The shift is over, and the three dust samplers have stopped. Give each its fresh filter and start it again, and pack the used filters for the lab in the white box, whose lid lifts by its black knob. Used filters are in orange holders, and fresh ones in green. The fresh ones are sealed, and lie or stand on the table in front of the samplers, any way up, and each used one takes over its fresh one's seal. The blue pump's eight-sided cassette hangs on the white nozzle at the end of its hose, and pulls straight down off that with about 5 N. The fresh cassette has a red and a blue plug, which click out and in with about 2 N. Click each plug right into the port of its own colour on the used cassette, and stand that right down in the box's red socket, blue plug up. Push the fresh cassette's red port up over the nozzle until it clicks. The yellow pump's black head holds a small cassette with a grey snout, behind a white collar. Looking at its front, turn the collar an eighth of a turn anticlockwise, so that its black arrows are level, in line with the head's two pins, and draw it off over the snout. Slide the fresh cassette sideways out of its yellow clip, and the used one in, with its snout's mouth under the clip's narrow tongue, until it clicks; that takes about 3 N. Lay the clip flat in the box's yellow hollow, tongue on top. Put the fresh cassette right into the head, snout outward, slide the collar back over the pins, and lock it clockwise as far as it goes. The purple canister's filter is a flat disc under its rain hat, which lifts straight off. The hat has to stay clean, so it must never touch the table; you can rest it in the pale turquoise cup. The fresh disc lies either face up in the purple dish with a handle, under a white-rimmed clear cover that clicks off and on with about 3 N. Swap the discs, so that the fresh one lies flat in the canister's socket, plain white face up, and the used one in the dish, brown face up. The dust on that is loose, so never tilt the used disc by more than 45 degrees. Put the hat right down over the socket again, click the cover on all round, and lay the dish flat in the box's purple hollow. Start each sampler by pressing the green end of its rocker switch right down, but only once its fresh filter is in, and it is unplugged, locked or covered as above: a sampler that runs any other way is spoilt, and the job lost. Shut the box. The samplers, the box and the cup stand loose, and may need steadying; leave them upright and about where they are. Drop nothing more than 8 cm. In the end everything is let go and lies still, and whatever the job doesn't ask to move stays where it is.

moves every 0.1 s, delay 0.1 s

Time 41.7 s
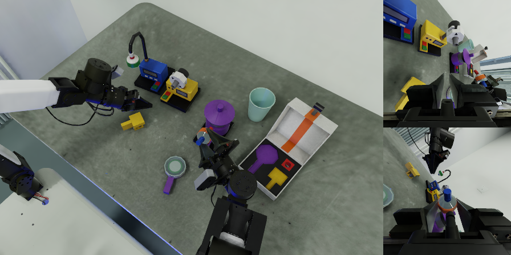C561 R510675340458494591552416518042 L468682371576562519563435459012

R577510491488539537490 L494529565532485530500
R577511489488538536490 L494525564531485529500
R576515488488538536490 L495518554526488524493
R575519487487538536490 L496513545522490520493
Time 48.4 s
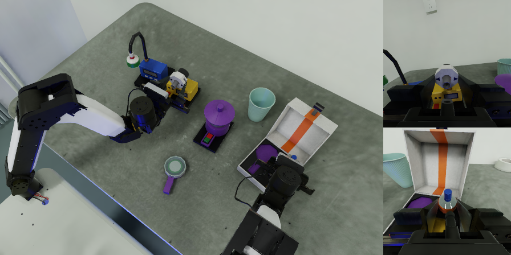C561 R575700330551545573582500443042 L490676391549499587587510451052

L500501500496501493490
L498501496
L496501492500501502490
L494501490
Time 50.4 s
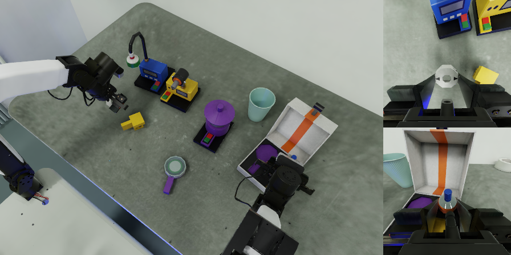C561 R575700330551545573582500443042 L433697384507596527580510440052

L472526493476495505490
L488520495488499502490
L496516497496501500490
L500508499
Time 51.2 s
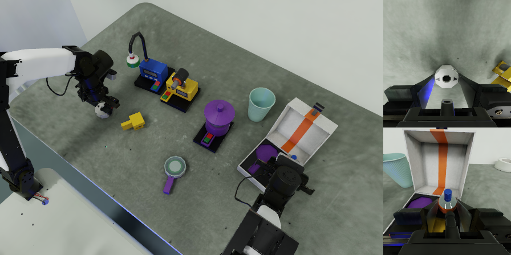C561 R575700330551545573582500443042 L423709383500600499584500446064

hold
hold
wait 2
L499486499
L499472499
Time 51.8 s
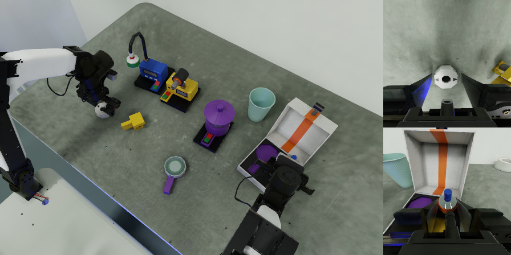C561 R575700330551545573582500443042 L424708383500600499584500445071

L507462497500504500500
L514462493500507500500
L531471483500516500500
L543478476500523500500
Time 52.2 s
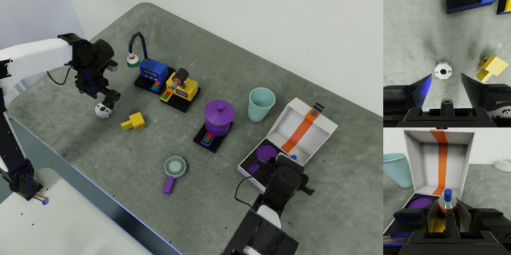C561 R575700330551545573582500443042 L428696382500600500580500439071

L551489472500527500500
L552496473500527500500
L544500478500523501495
L535500483500519500495
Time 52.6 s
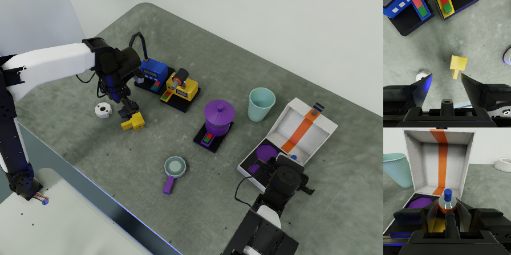C561 R575700330551545573582500443042 L450692370500600500551500414069

L518500492500510500500
L506499498500503500500
L500498502
L500499502
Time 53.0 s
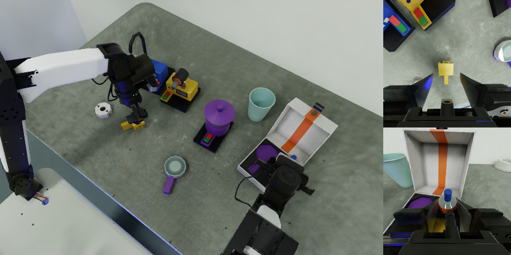C561 R575700330551545573582500443042 L454692367500600500543500410067

L501499502
hold
hold
hold
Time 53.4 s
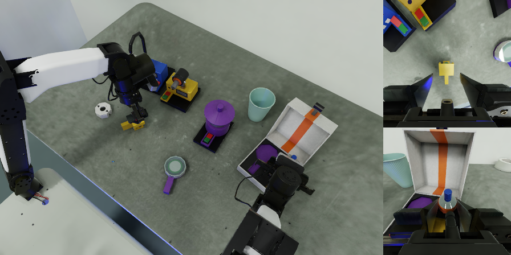C561 R575700330551545573582500443042 L454692368500600500543500410067

hold
R500500500500500500521 L501511500
R500500500500500500521 L502522500499499501500
R502497501501500499515 L502527501
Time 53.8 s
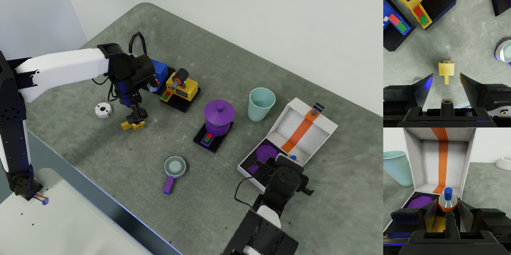C561 R574702330550548573582501443053 L454694368499600499543500410067

R505492502502501497500 L502524501
R505492501502501497500 L501513501
R504493501502501497500 L501505501
R497486492 L501501500500500499466
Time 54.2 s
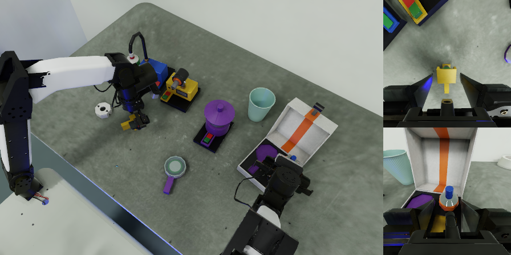C561 R574702330550547573583501444062 L454702368498600498543499410067

R489479482 L500501499500500500466
R477473487501498499500 L500501499500500500480
R468474496501495500500 L500501499500500500490
R455475509501490500493 L500501499500500500490
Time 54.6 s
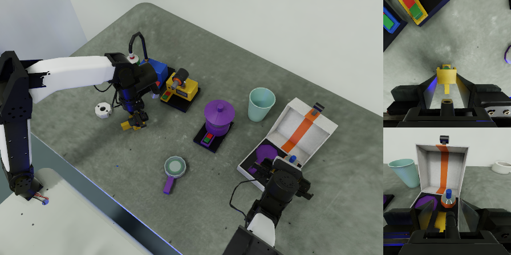C561 R569693326550544575583500444062 L454702368498600499543500410044

R448474516501488499493 L500501499500500500490
R445476523502487499491 L500491499
R446478526502487499494 L500481499
R449483531502488499492 L501473500
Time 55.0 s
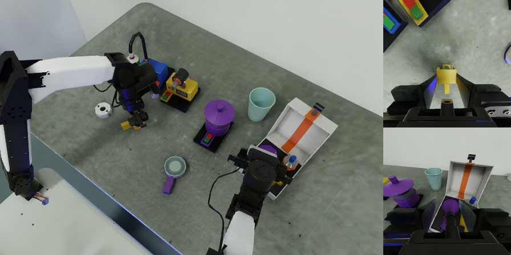C561 R546682335536541584592500461052 L455700368498600499543500410044

R450484535503488499494 L500471500
R453490539503488499492 L499481499
R455495542503488499494 L498491499
R464498537502490499494 L499497500
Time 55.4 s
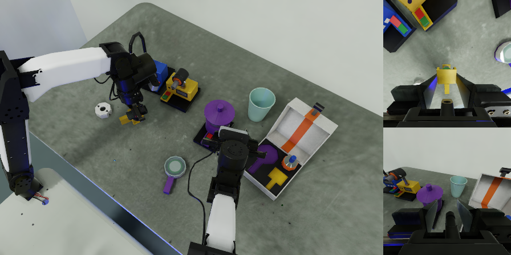C561 R530678348523537590597500475044 L455693368499600499543500410044

R470497531502492499500 L501497500
R484498517502495499500 L501496500
R494499506 L501497500
L500497500
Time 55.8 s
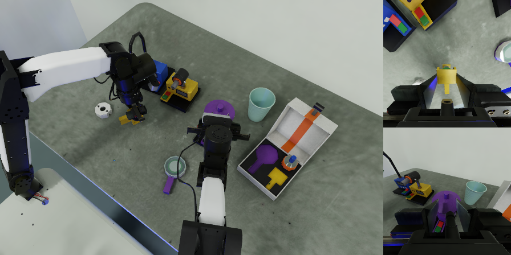C561 R520677358515535592599500483040 L454693368498600499543500410044

L500498500
hold
hold
hold
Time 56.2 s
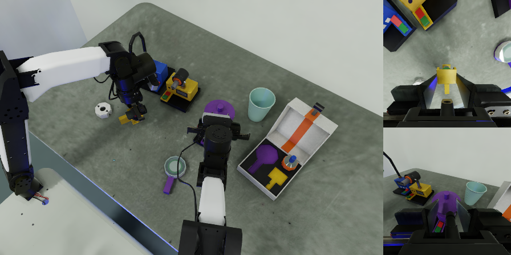C561 R520677358515535592599500484039 L454692368499600499543500410044

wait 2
R501504510
R502508521500501501500
R503509522
R502508519
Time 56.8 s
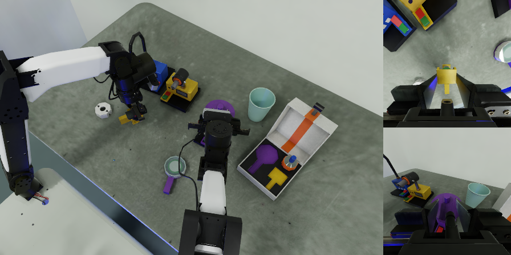C561 R521679364515534593599500484039 L454692368499600499543500410044

R501505510
R500504503
R499502500499500501469
R499502500499500501469
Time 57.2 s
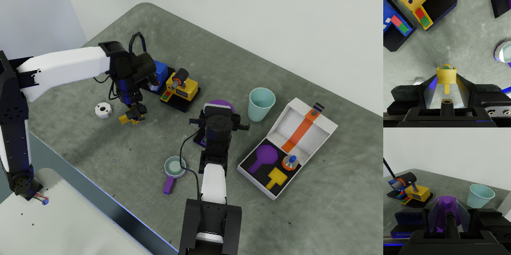C561 R522680367515534593599500484033 L454692368499600499543500410044

R499503500499500501482
R500502499499501501491
R500502499499501501491
R500502499500500500491
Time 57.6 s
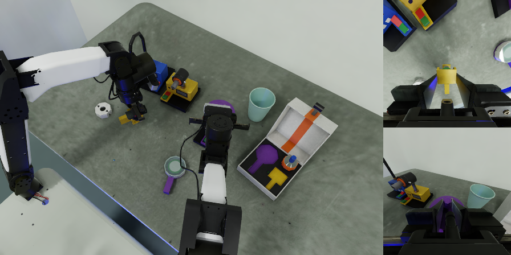C561 R522680367515534593599500484018 L454692368499600499543500410044

R500496499
R500490499
R500481499
R500472500
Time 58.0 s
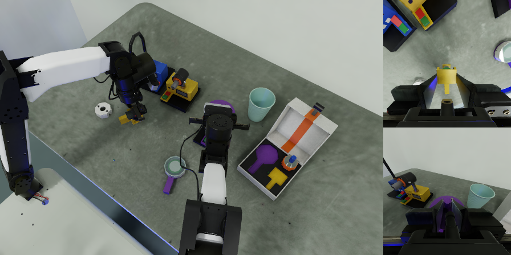C561 R522680367515536592599500484018 L454692368499600499543500410044

R513463505502503500490
R526461510502505499490
R544463513501509499490
R554466516501511499490
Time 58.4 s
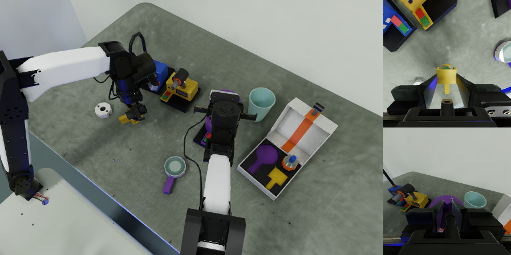C561 R528668370518536592598501480018 L454692368499600499543500410044

R558484518500511499490
R558498518500511499490
R548508515500509500490
R539509512501508499490
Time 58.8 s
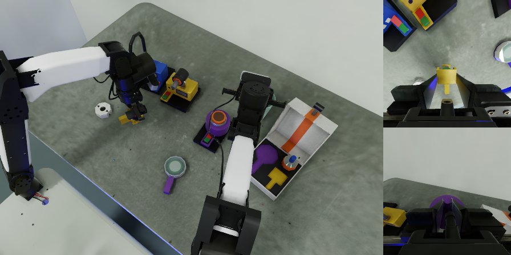C561 R550664377532536588594500466018 L454692368499600499543500410044

R520501508502504499490
R507495503
R500490502
R500490502503500499490
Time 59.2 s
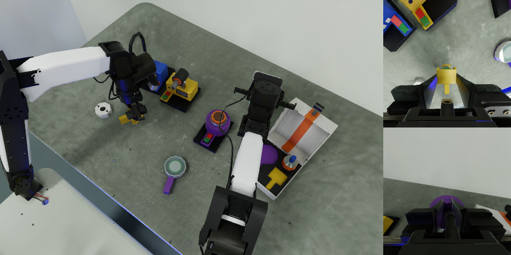C561 R557668379536538585592499461018 L454692368499600499543500410044

R500490502503500499490
R500490502503500499490
R500492502
R500494501
R500496501
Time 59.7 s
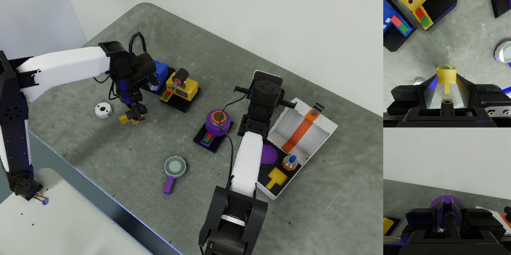C561 R557667379536536586592500461018 L454692368499600499543500410044

R500497500
R500498500
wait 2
R500508501499500500490 L509495494494493491490
R500518502498499501490 L517489487489487483490
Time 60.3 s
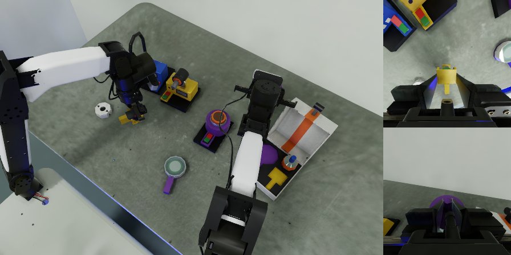C561 R557666379536535586592500461018 L455692368500600498544498410044

R500526502497499501490 L526483479482479474490
R499534502495499501490 L532481476478474469490
R499532501496499501490 L536478475476472466490
R500526501 L538476475476471464490
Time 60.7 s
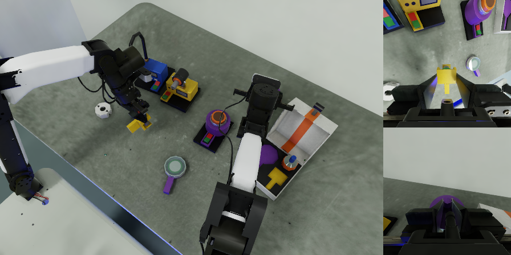C561 R557672380536538585592500461018 L463686359534592481561463430044

R500516501 L539474477476471464490
R499510500 L540471479477471463490
R499507500498500500521 L540469479477471462490
R499508500498500500521 L540466480477471462490
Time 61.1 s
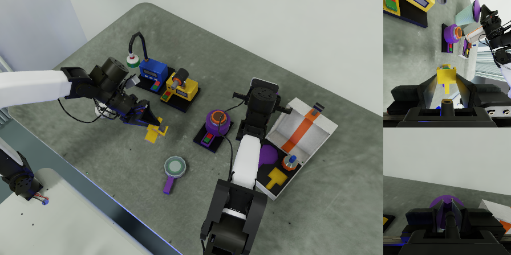C561 R557676380536538585592500461023 L477678348581556481552418478044

R499508500498499500515 L538463483477471462490
R499510499 L535461485477470462490
R500509499 L528465489480473466490
R500508499 L521469493483477471490
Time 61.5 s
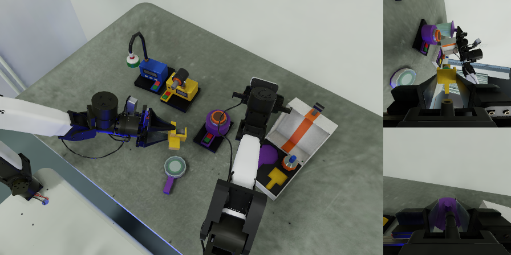C561 R557676380536537586592500461038 L489671339598520499520403512044

R494498487 L509479501491485482490
R490487476 L501488504497493491490
R479478468499497512500 L498495504500497497490
R469477465498494523500 L499499502
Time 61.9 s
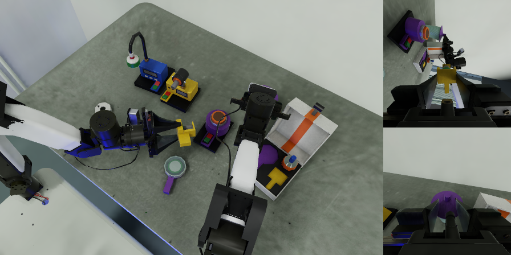C561 R554675374534541584593501462038 L493665338599502514498403524044

R457487459495489537500
R451493453492487545500
R448494450491487549500
R445492450491487550500
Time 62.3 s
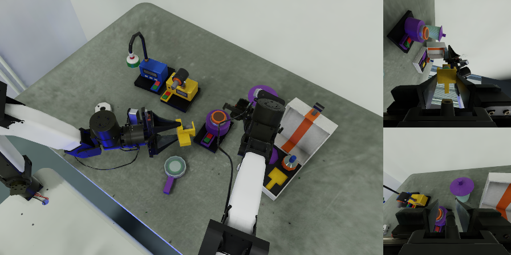C561 R538669358500554584587541473038 L493665338599501514498403524044

R444490449492487550500
R444488449492486549500
R446485450492486549500
R447484451492486548500
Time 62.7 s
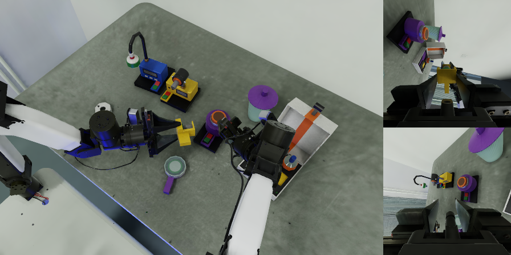C561 R517666339453547575549584478038 L493664338599501514498403524044

R456484459494489541500
R464484467496491533500
R482486482499495518500
R493489494501498507500
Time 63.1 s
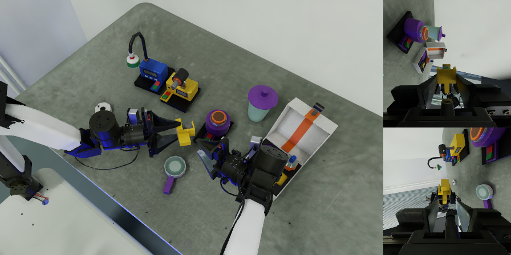C561 R501663325427523564507596474038 L493664338599501514498403523044

R499493499
R499496499
R499496498
R499496498
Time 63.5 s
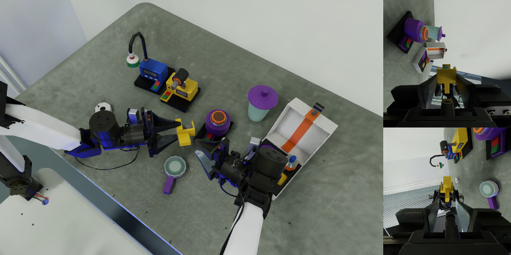C561 R501661325426520564503597474038 L493664338599501514498403523044

R499497499
hold
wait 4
R493504508500498501500
R485507515500497503500
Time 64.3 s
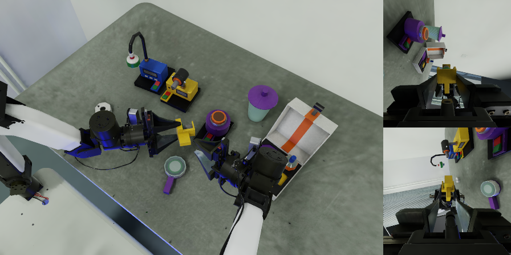C561 R500660325425519564503597475038 L493664338599501514498403523044

R483507517500498502500
R486504516
R494503510
R500503505
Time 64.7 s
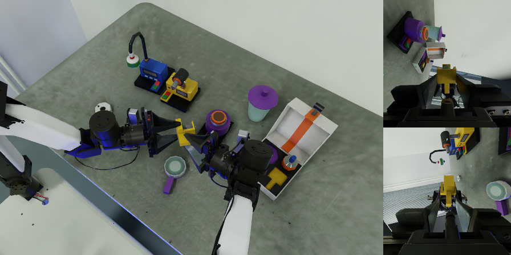C561 R494662329423517561502597476038 L493664338599501514498403523044

R502503503499501500468
R502503502499501500468
R502503502499501500481
R501501502500501500495
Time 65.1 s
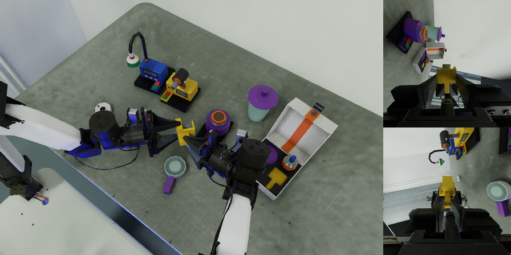C561 R493663330423517561502597475012 L493664338599501515497403523044

R501501502500501500495
R501500502500501500495
hold
hold
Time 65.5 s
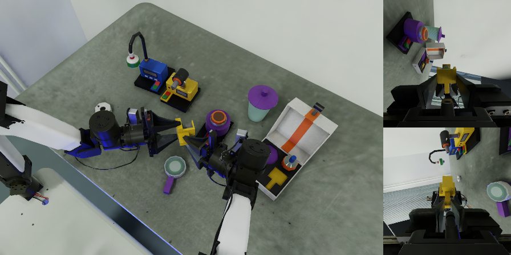C561 R493663330423517561502597475012 L493664338599501515497403523044

hold
hold
L500500500499500500517
L500500500499500500517
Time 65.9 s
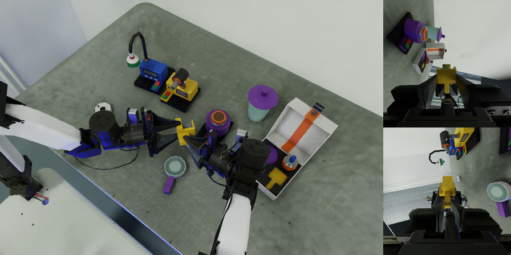C561 R494663330423517562501597475012 L493664338599501515497403523046

L500500499500500500511
R499499498
R499500498
R499500498
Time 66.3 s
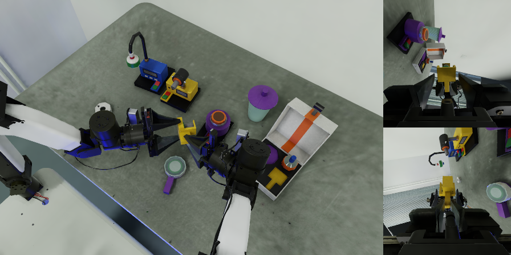C561 R494663331424518563501597474012 L493664338599501515497403524059

hold
L488500498
L476500497
L472499496
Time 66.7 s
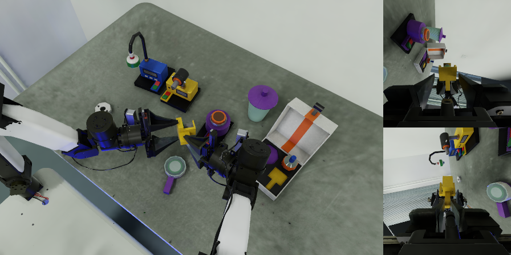C561 R494663331423517562501597475012 L490665338599502515498403524059

L473498496
R502500496506493490490 L483498494511504497500
R505500492512486480490 L493498494522508495500
R507501486519479470490 L497497491534512493493
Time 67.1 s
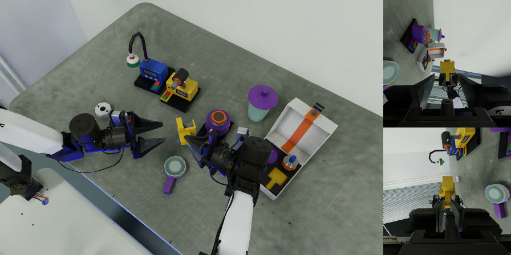C561 R495662330422520559510597480012 L481665336599499513497401517059

R507505480522474463490 L497495489542514490493
R505509477524471460490 L497495487546516489491
R503510476524470459490 L497496486547516489495
R502511477524469459490 L499498486548516488493
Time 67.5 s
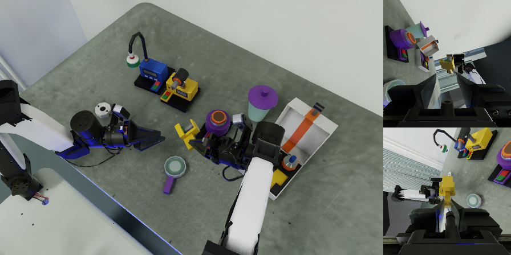C561 R498663326420543543554583517012 L480665333599488491485406469050

R501511480525470459490 L500502487548516489495
R499513481525470459490 L502506488548516489492
R499512483525471459490 L504509488547516490494
R500511487521475465490 L505514489546516491493
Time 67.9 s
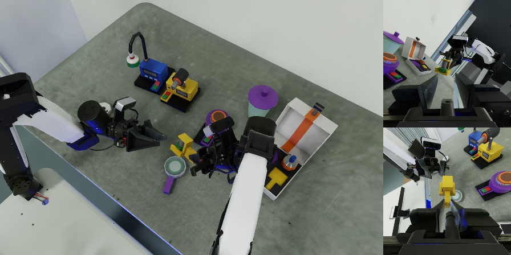C561 R498667318436570533571535562012 L481665329592487463463442428041

R501509491518480471490 L506516491545515491495
R501505496510489484490 L505515492538513492494
R501501499504496494490 L504514494531511494500
L502510496518506497500
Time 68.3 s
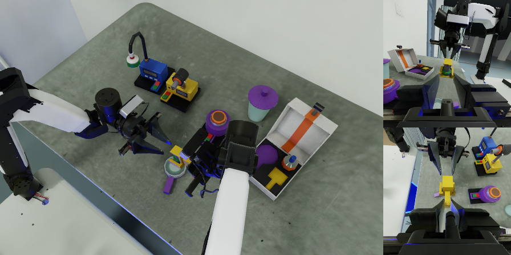C561 R498670316453581535559500580012 L484670326582504443443494418032

R499500498 L500505498507503499500
hold
hold
hold
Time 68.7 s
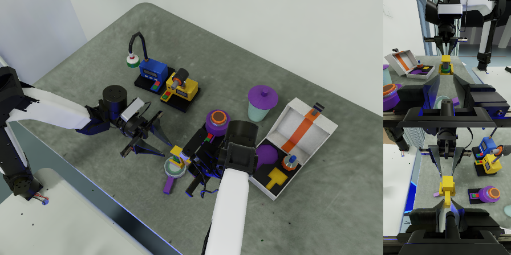C561 R498670316453581535559500581012 L484672326581507441441500419032

hold
hold
hold
hold
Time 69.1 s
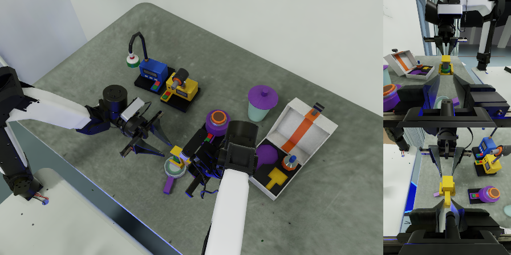C561 R498670315453581535559500581012 L484671326580507441441500419032

hold
L506497496
L513494492
L515494491
L514496493500499501500
L512498494
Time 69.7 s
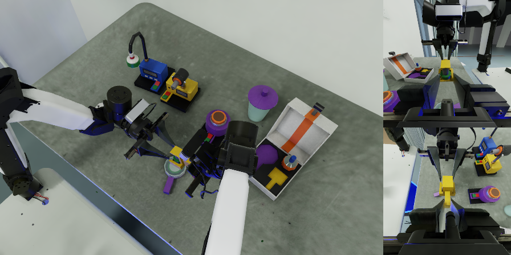C561 R498670315453581535559500580012 L488669322580507440440501420032

L512499494
L507500497
L503500500
L501501502500498501476
